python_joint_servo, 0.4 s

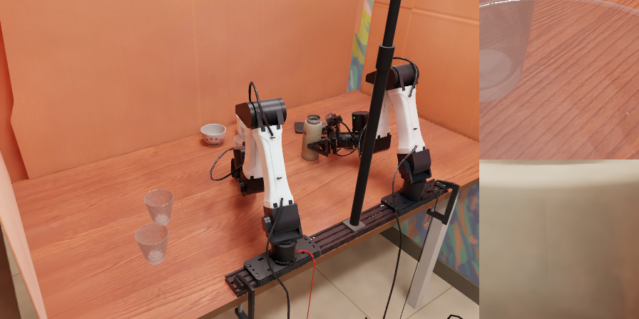R joints -7 118 23 80 -47 -10, 376 -172 72, 74 65 -16, 66 -75 -2, 91. L joints -14 121 30 70 28 11, 390 74 37, 70 -65 -31, -68 -73 0, 91. Camera -588 741 782, 73 -45 -52, -53 -85 0
right.servo_j([-0.125, 2.062, 0.402, 1.392, -0.828, -0.177])
right.gripper.move(0.091)
left.servo_j([-0.242, 2.112, 0.521, 1.219, 0.482, 0.190])
left.gripper.move(0.091)

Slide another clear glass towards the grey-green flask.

left.servo_j([-0.136, 1.801, 0.389, 0.876, 0.547, 0.312])
